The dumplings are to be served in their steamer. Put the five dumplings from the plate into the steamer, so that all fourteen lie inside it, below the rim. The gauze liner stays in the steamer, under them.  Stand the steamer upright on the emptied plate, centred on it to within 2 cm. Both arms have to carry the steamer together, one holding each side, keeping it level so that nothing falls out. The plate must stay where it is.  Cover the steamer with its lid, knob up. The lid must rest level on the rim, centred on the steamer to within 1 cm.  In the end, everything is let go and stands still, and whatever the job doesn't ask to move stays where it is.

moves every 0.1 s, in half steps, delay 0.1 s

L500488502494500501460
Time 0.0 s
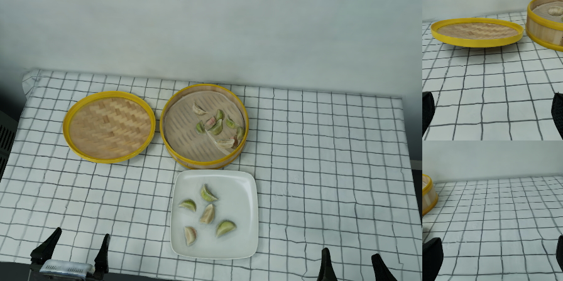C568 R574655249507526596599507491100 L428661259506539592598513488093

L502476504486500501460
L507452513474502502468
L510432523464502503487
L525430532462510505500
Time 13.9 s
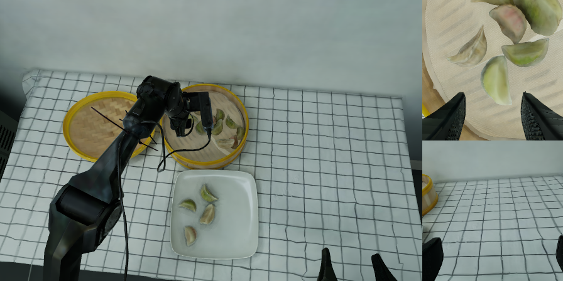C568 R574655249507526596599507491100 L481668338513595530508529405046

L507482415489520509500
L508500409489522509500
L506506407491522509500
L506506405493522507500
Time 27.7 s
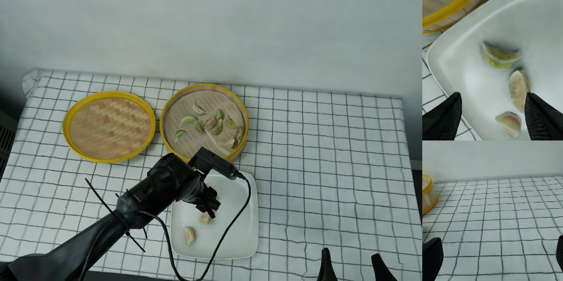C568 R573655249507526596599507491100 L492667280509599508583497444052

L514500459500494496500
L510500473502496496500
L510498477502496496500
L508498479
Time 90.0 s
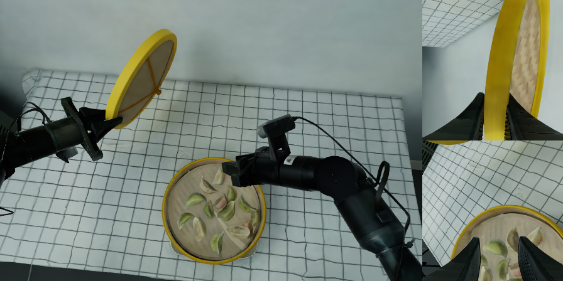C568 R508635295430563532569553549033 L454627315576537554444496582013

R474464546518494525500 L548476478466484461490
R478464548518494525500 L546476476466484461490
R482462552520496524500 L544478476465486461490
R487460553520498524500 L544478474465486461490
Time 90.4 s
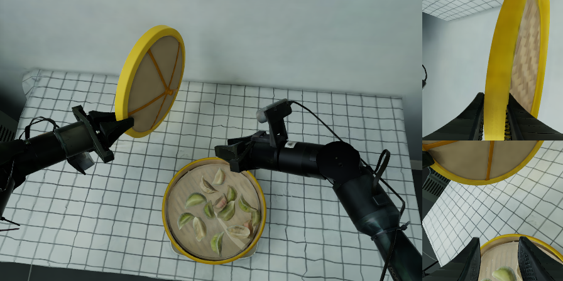C568 R505629303421550536561556557033 L461622311579530554439522576013

R488460551520500522500 L542480474465488461490
R492464547520500520500 L538482475465490465490
R495474535515500515500 L527488484474492474490
R499480532513502513500 L521492486478492478490
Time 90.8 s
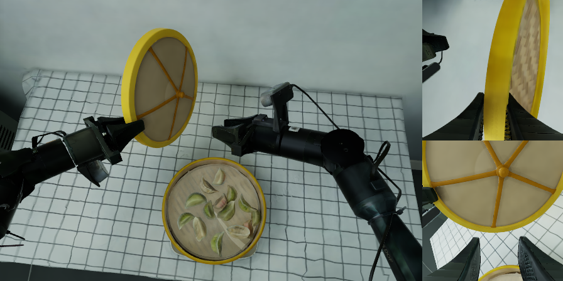C568 R504623309417538540555556562033 L467619307581524553442543569013

R498484528511502511500 L517496486480494482490
R500484528509504509500 L517496488481494484490
R500486524509502507500 L515498489483496485490
R502490522507502507500 L513500491485496487490
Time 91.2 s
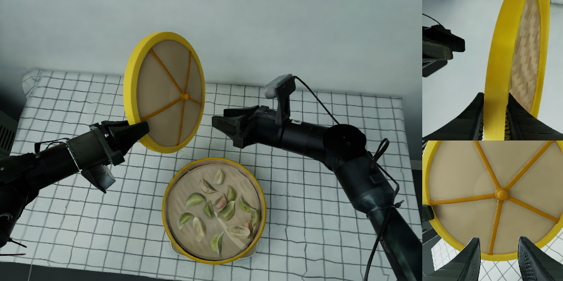C568 R504620312415532542553555565033 L469617305582522553444553564013

R502492522506502505500 L511500491485496487490
R502492522506504505500 L511500491485496487490
R502492522506504505500 L513500491485496487490
R502494518505504506500 L510502495489496491490
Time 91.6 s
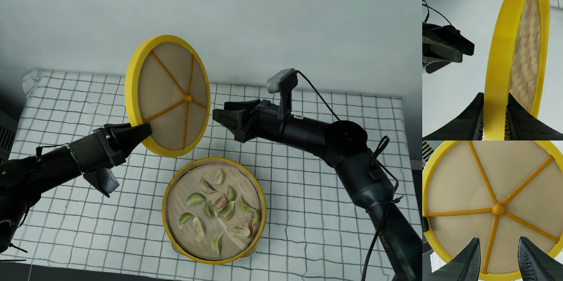C568 R504618315415527544552554567033 L471616304582519553447561559013

R501500514 L506504497492498495490
R501502510 L504506500494498499490
R501504508 L502506500
R501504506 L502506500
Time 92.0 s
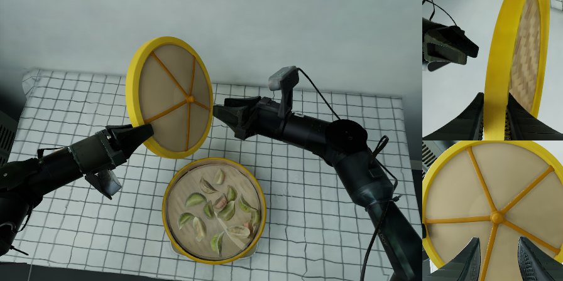C568 R504618316415526545552554567033 L471615304582519554448563558013

R501504506 L502506500
R501504506 L502506500
R500504504 L502506500
L502504500
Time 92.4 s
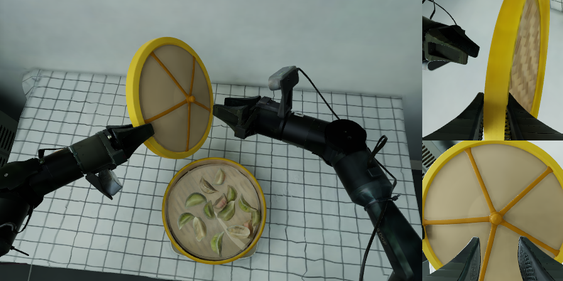C568 R504618317415526546552554566033 L471616304582519554448563557013

hold
hold
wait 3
R486504505
R473508512
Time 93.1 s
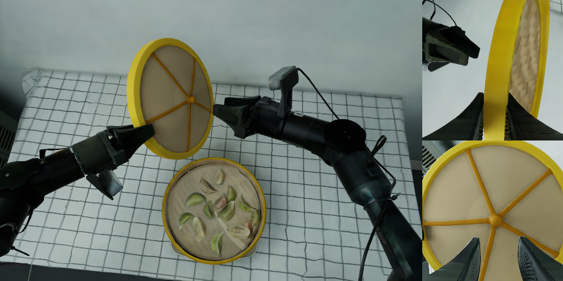C568 R504619318415526546552554566033 L472616304582520554448563557013

R457514518500500498500
R449516516
R449514514
R459512510
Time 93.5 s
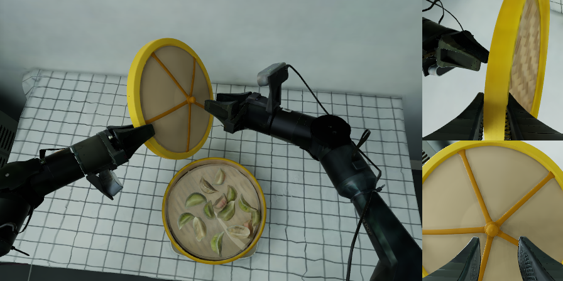C568 R498621321416526547553553566033 L472616304582520554448563557013

R464510507
R472508506
R474508506498498498500
R476508504
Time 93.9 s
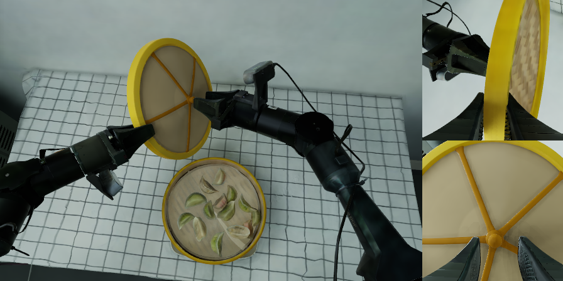C568 R493622323415526547553553566033 L472616304582520554448563557013

R478508502
R478508502
R478508502
R484506499
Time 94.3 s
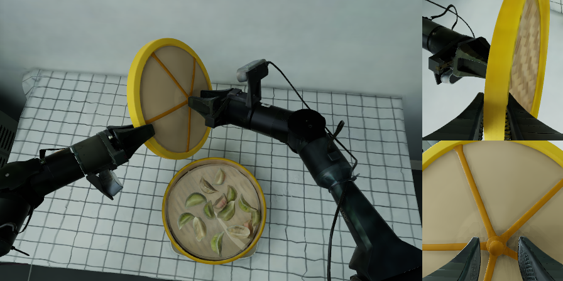C568 R491622324415526546552553566033 L472616304582520554448563557013

R490504497
R492502495
R492502495
R494502495
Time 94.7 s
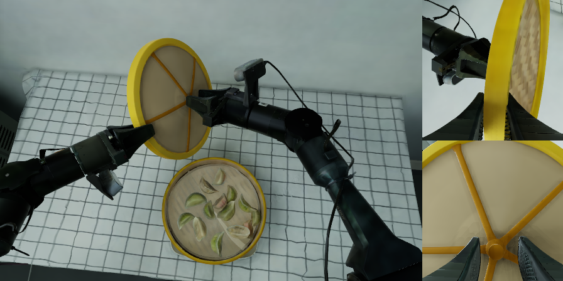C568 R490623324415527546553553566033 L472616304582520554448563557013

R494502495
R496502496500500498467
R498502498500500498467
R500500498500500500481
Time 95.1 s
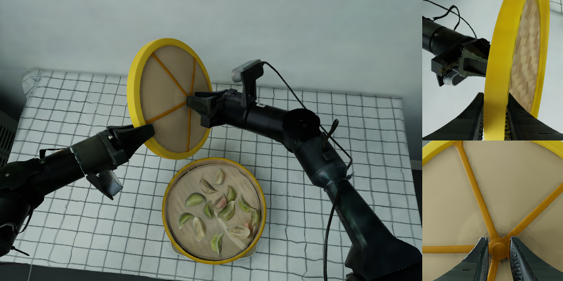C568 R490623324415528546553553566015 L472616304582520554448563557013

R500498498500500500486
R500498498500500500486
R500498498500500500486
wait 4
L500500500500500500538
L500500500502500500538
L500500500500500500530
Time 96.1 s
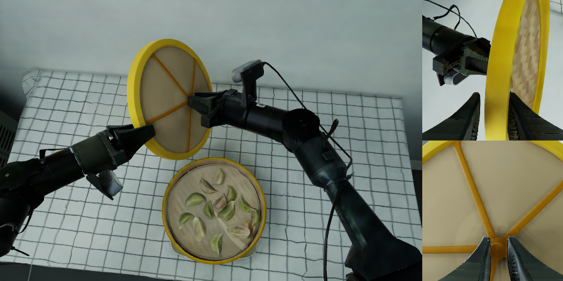C568 R490624324416529545553553566015 L472616304582520554448564557040

R500490500 L500502500500500500510
R500490502
R500490502
R500490502
R500492502 L487500491
R500492502 L477496484
R500492502 L455492472500498502500
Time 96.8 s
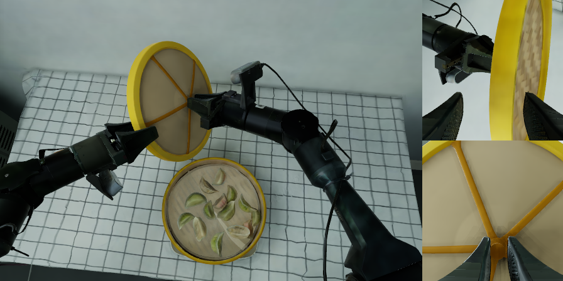C568 R489624324415529545553553566015 L470614302582518554448563558050

R500494500 L437494463
R497498494500498498490 L427494470505490510500
R495502490 L426494480511482515500
R483510463495490488490 L427494490516474519500
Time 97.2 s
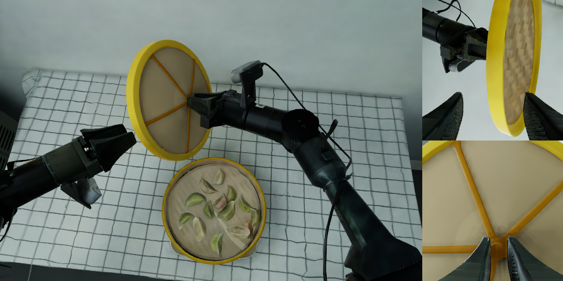C568 R489624324415528545553554565015 L460611299578519559443559557050

R473518438490484479490 L427494496518472523500
R477518442490486481490 L446500501514478517500
R476524430488482477490 L446502503512476519500
R477532420488480473490 L442500501512474519500
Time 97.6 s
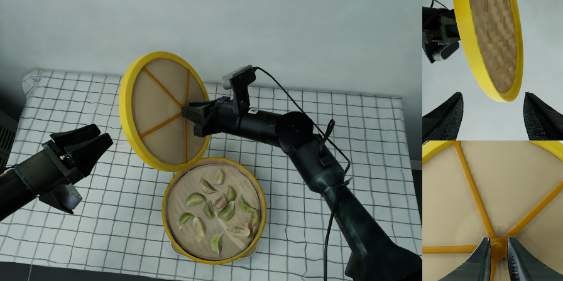C568 R485626315416539537554551567015 L450608298568518571430546555050

R486534429488484473490 L446500501512476519500
R491540422487484469490 L450502500510478517500
R495544418485484467490 L452504500510478517500
R498538432487488471490 L460506499505482514500
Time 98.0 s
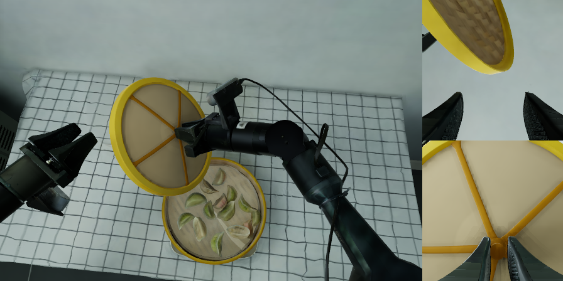C568 R483630303420554527555548568015 L443607297558518579421536550050

R506542431489490467490 L472508500503488510500
R512546425489490463490 L482510502501492506500
R513540441491492469490 L486512501498494504500
R523546440493494464490 L488512503498496502500
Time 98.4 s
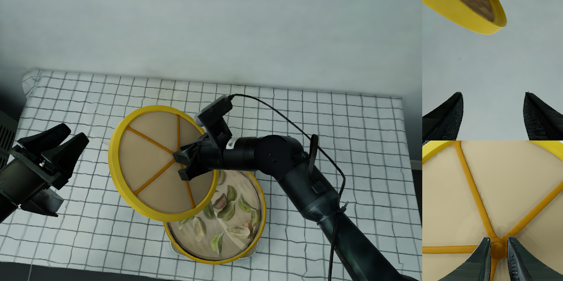C568 R484635292429567520559542569015 L441606297555518581419533548050

R529552437495494460490 L488510503
R528542453495496468490 L490510503
R536546455497498464490 L492510503
R542550450501500460490 L494508501
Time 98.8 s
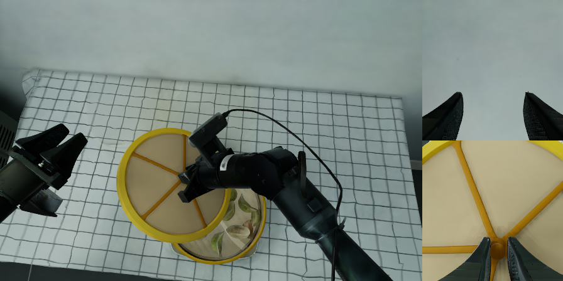C568 R488640284441579517564532570015 L440607297555518582418533547050

R556556451504504453490 L496506502
R562556454506504451490 L498504502
R548540472505504463490
R549536482509504467490
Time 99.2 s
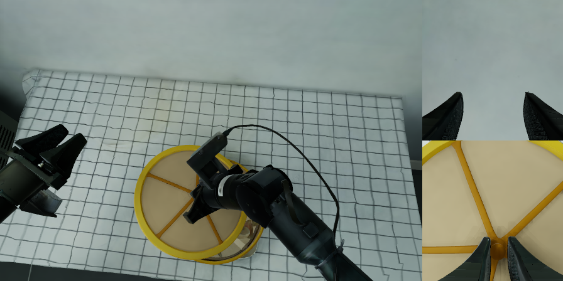C568 R495647277460589519570517569015 L440607297554519582418533547050

R547532488511506469490
R545530488512504471490
R534532495510504479490
R524532498507502485490
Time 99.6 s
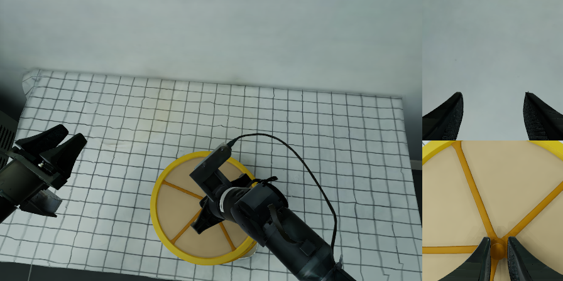C568 R500650275471593523573506568015 L440608297554519582418533547050

R518532502505502490490
R512528505507500493490
R511522507507500493490
R508522505506500495490
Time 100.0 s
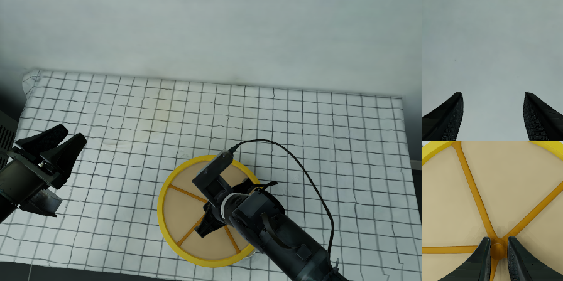C568 R502654274474593524574503568015 L440608297554519582418533546050

R506520505506500495490
R505524506
R505520506504498496490
R505514506
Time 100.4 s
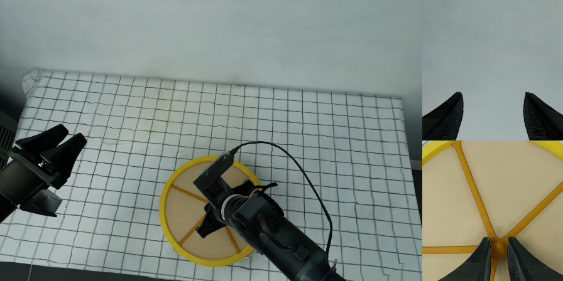C568 R502655274474593525574502567015 L440608297554519582418533546050

R505512506
R504512504
R504514504
R505514506
R504512504
R504510504
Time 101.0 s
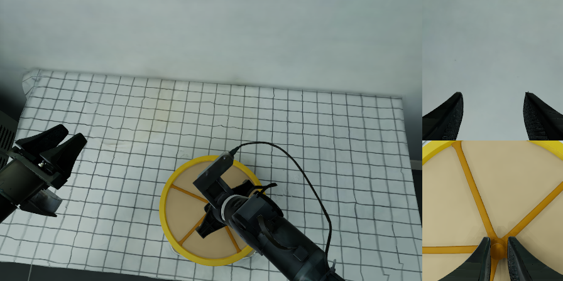C568 R502656275475593526574501568015 L440608297554519582418533546050

R502508502
R502504500
hold
hold
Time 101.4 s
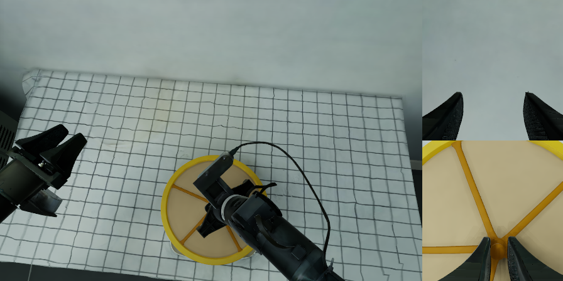C568 R502657275476593526573500568015 L440608297554519582418533546050

hold
hold
R500500500500500500531
R500500500500500500531
R500500500500500500523
